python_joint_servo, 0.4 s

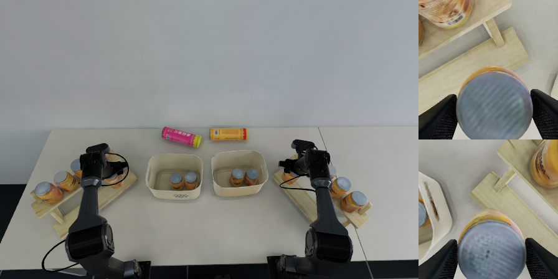R joints -9 86 -77 0 68 4, 333 -358 241, 30 -7 -95, -24 -97 -1, 62. L joints 13 93 -77 2 63 1, 353 395 213, 25 9 -96, 31 -95 -1, 63. Camera -84 21 1085, 57 -3 -82, -4 -100 1
right.servo_j([-0.162, 1.503, -1.339, -0.006, 1.187, 0.061])
right.gripper.move(0.062)
left.servo_j([0.232, 1.623, -1.351, 0.042, 1.094, 0.010])
left.gripper.move(0.063)

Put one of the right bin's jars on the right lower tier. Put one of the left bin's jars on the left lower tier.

right.servo_j([-0.224, 1.599, -1.189, -0.058, 0.988, 0.242])
right.gripper.move(0.020)
left.servo_j([0.338, 1.691, -1.223, -0.031, 0.880, 0.227])
left.gripper.move(0.021)
